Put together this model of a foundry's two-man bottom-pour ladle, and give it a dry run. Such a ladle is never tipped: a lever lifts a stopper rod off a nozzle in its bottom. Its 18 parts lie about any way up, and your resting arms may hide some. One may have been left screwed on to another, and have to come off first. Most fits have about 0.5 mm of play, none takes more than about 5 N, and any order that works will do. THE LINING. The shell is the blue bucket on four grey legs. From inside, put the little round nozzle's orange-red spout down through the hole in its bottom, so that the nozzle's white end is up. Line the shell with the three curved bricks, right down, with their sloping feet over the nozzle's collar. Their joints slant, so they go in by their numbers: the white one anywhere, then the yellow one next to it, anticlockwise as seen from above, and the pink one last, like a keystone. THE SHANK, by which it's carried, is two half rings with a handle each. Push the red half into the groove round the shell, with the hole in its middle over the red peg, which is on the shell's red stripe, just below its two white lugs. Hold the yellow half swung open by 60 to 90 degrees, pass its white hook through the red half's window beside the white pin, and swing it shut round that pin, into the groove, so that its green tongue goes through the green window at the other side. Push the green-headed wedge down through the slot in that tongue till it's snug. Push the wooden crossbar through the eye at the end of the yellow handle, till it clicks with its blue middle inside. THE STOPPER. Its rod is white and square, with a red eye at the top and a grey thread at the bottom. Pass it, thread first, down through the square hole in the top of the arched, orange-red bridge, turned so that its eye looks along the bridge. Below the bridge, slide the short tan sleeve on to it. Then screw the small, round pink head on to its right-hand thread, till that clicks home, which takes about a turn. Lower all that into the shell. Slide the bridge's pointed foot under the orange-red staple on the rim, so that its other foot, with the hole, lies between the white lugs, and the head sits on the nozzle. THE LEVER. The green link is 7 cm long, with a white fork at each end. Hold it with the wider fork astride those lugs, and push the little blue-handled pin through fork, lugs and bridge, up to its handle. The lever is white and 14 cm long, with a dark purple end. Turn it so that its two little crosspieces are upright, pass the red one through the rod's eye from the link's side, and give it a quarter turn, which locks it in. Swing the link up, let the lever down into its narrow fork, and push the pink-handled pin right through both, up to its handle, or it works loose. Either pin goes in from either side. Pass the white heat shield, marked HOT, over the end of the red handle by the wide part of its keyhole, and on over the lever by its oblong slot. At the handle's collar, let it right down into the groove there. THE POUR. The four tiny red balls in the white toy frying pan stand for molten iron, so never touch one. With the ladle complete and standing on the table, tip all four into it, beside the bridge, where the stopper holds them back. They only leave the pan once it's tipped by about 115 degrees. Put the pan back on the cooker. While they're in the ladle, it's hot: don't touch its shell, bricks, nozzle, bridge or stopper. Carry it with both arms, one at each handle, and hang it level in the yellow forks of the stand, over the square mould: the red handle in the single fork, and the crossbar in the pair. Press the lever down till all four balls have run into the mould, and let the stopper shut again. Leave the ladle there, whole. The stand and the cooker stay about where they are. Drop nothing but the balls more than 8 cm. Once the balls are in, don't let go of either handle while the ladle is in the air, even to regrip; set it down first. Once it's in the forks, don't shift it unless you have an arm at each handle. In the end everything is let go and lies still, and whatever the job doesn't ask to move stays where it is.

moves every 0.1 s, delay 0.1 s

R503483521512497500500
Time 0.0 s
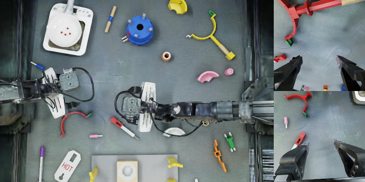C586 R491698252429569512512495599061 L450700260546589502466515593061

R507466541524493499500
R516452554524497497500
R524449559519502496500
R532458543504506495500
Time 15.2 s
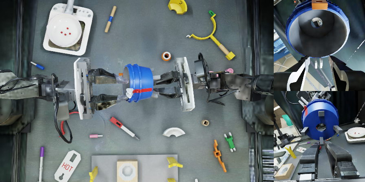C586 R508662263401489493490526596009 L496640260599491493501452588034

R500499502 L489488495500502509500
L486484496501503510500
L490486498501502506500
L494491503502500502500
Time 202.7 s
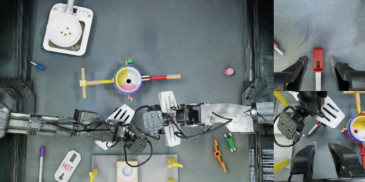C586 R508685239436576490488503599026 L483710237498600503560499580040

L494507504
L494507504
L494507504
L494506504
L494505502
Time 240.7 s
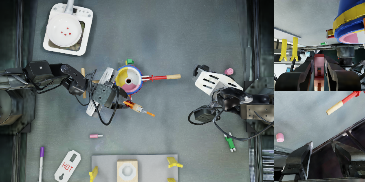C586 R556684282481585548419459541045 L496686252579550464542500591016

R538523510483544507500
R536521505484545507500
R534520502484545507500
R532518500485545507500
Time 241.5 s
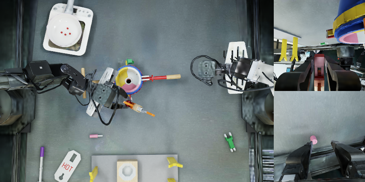C586 R578695285504597523503477597045 L496686252579550464542500591016

R517512492487546507500
R514511492488546507500
R513510492488546507500
R507506495492530505500
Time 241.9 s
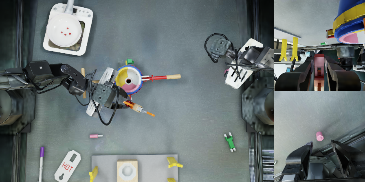C586 R585699282503600504562495578045 L496686252579550464542500591016

R503503498496514503500
R500502498498504501500
R499502499
R500502499
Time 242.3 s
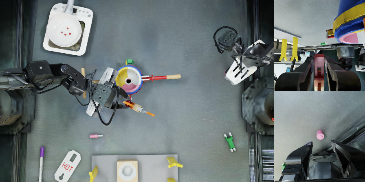C586 R586700282501600501570498572045 L496686252579550464542500591016

R500502499
hold
hold
hold
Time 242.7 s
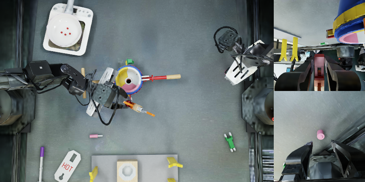C586 R586700282501600501571499571045 L496686252579550464542500591016

hold
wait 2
R499509500
R499517499
R499521500
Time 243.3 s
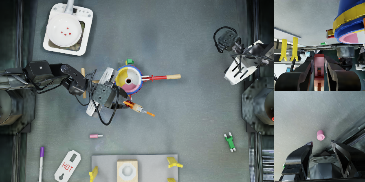C586 R586702282501600500571499570045 L496686252579550464542500591016

R499520500
R499516499
R499513499
R499510499
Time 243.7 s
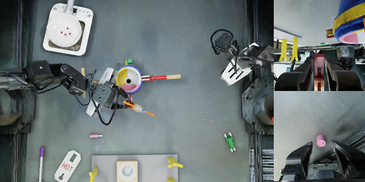C586 R586709282501600500571499570045 L496686252579550464542500591016

R499509499
R499506499
R499503499
hold
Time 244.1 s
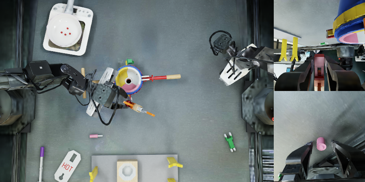C586 R586712282501600500572499570045 L496686252579550464542500591016

hold
hold
hold
hold
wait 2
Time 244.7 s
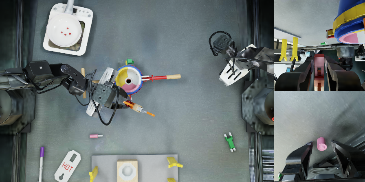C586 R585712281501600500571499570045 L496686252579550464542500591016

hold
hold
R500499500500500500465
R500499500500500500465
R500499501500500500477
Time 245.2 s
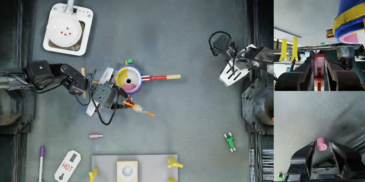C586 R585712281501600500571499570028 L496686252579550464542500591016

R500499500500500500489
R500500500500500500489
R500500501500500500489
hold
